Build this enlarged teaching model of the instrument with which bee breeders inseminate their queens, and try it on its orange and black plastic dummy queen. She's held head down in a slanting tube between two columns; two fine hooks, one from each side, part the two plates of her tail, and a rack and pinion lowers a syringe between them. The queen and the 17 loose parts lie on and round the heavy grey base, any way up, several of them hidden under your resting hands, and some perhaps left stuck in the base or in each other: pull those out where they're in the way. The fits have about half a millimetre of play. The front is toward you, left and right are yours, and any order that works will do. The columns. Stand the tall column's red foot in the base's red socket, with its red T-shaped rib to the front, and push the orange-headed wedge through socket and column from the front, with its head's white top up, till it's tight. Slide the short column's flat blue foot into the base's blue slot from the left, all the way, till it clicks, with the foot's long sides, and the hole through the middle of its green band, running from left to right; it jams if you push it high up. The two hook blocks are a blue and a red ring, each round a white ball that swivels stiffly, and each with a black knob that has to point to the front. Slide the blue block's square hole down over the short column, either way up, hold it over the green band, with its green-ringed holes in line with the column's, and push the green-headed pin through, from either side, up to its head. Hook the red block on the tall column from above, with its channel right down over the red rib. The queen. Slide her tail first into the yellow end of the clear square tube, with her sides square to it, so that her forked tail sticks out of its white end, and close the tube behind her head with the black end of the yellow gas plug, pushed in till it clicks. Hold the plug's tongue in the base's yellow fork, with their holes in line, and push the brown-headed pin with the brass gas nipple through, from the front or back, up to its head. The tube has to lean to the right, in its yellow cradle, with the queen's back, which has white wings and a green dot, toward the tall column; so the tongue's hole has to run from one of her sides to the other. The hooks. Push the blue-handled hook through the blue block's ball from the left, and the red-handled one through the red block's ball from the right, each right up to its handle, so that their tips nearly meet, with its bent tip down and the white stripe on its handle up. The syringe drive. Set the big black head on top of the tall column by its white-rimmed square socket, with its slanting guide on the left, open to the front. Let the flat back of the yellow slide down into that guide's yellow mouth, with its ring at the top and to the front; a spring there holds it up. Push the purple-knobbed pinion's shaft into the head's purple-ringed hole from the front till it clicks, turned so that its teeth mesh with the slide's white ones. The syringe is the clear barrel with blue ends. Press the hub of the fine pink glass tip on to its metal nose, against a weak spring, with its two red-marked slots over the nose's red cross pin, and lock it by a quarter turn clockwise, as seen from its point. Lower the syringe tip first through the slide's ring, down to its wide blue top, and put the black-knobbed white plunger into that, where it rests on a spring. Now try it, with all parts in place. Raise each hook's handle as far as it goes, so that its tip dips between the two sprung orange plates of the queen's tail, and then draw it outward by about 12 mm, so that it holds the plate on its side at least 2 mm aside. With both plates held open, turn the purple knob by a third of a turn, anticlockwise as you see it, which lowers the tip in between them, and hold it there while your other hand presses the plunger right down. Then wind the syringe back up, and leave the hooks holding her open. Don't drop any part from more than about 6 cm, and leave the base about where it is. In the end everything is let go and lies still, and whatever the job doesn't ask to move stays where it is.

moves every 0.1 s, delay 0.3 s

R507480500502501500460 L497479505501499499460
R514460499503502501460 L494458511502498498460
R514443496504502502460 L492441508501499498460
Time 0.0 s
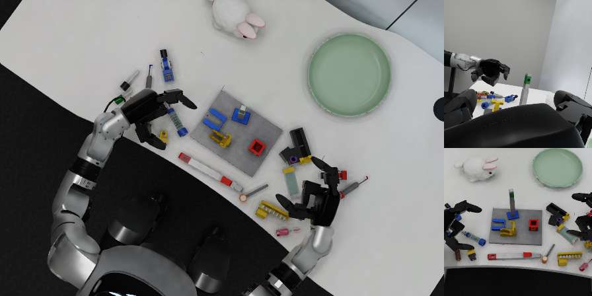C586 R543817254425477563566481572095e524817187 L479823282578535449560478577096e422813240

R510437494503502502460 L492436503501500498460
R505441489500500499464 L487442501499499500464
R502446485497499496476 L482447503497497501476
R512468483495502494487 L475465513496493500488
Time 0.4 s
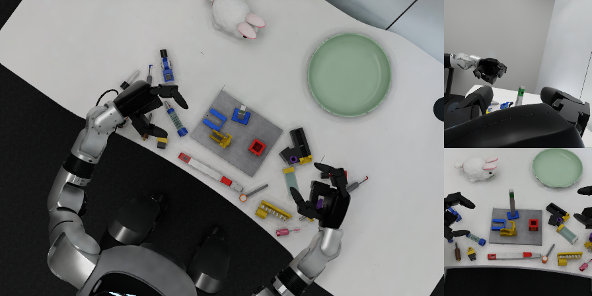C586 R547802253426476563568480571049e528815185 L476807285579536451559476577049e420810243

R523486484494505492495 L472480522497491499495
R531498485494506492500 L471490528497490499500
R535499484494507491500 L469490530498489499500
R535498482494508490500 L468488528499488498500
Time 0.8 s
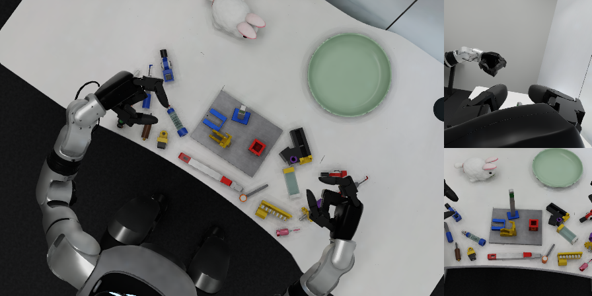C586 R550789248425486565567479571026e534810181 L469794288582535454554479581026e416804247

R535496480494508489500 L467488527500488497500
R534494479494508489500 L466485525500488497500
R533493477495507489500 L466483524501488497500
R530492478495507490500 L468483521501489497500
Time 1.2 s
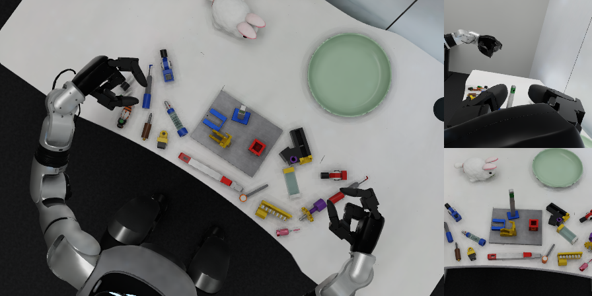C586 R561790242429501571569477569026e538805178 L459792298588533465543481588026e414801248

R522493484497505493500 L477488514501493497500
R518492486498505494500 L480489511501494498500
R516491486498505495500 L482488509502494498500
R516490485498505495500 L482487508502494498500
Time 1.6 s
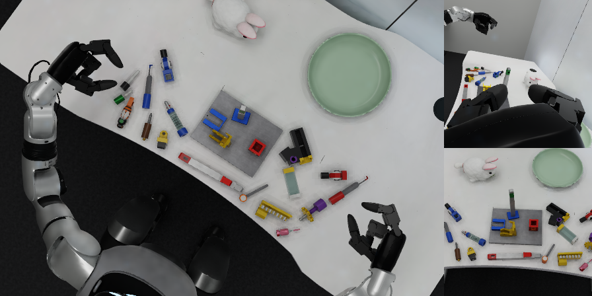C586 R570789236435514575570474566026e541799175 L449788305592531476531480593026e412797250

R514492487499504495500 L485489507502495498500
R512493489499503496500 L487490506502496498500
R510492491499503496500 L489491505502497499500
R509492491500503497500 L490491504502497499500
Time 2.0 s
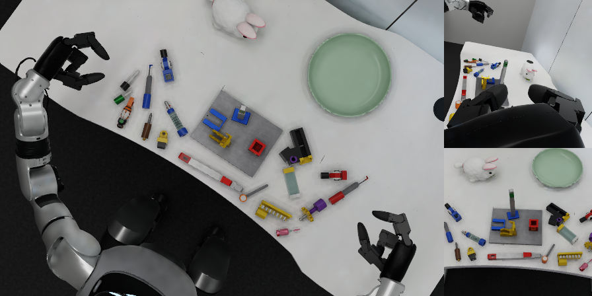C586 R574787232438520576571473565026e543797174 L443785308594529482525478594026e411796250

R509493491500503497500 L491491504502497499500
R509493491500503497500 L491492504501497499500
R509493492500503497500 L491492504501497500500
R506493494500502497500 L493493502
